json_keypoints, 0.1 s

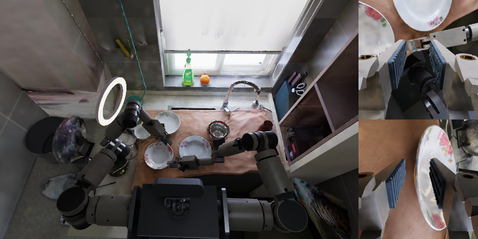R 289 64 43, 7 85 -51, 37 46 81, 26. L 350 73 234, -17 -43 -88, -31 -83 47, 25. Camera -86 -21 1238, 50 3 -87, 3 -100 -2
{"right": {"points": [280.6, -38.3, 105.1, 280.7, 53.8, 24.9, 297.8, 74.6, 61.8]}, "left": {"points": [370.5, 125.0, 340.1, 343.0, 54.3, 244.4, 356.8, 91.7, 223.5]}}

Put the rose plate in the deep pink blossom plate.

{"right": {"points": [282.3, -36.4, 104.8, 282.4, 55.9, 24.7, 299.8, 76.7, 62.0]}, "left": {"points": [370.4, 124.9, 340.1, 342.8, 53.9, 244.6, 357.0, 92.3, 223.1]}}
